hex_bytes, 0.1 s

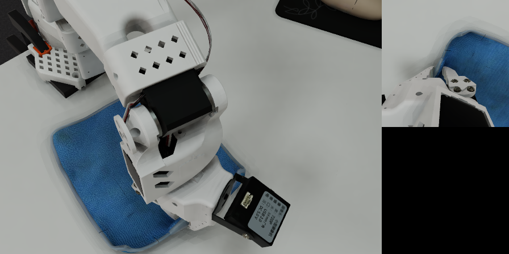R -3 333 120, 3 100 -7, -86 6 51, 11. Camera 352, 3 84 54, 100 -3 0

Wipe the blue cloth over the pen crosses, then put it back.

77E7DA7FC8077F8835FFF
